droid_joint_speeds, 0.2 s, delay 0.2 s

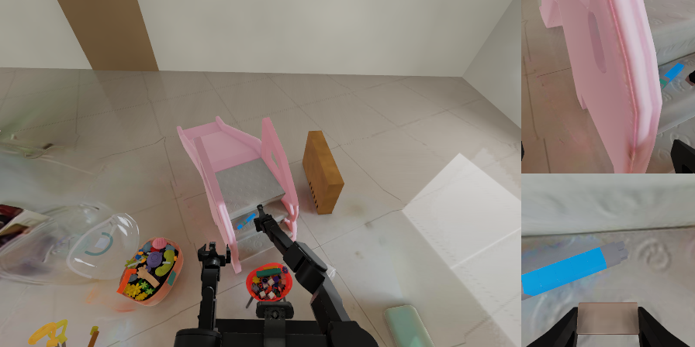R joints -54 -5 59 -31 -47 -6 29, 661 35 354, 64 32 -70, 42 -91 -3, 41. L joints -1 -6 3 112 4 1 -42, 449 238 467, 93 2 -36, 1 -100 -3, 99. Camera -53 45 1550, 67 -1 -75, 0 -100 1

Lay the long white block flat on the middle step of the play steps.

[-0.05, -0.01, -0.05, -0.04, -0.04, 0.03, -0.02, 0.70, 0.00, 0.00, 0.00, 0.00, 0.00, 0.00, 0.00, 0.01]
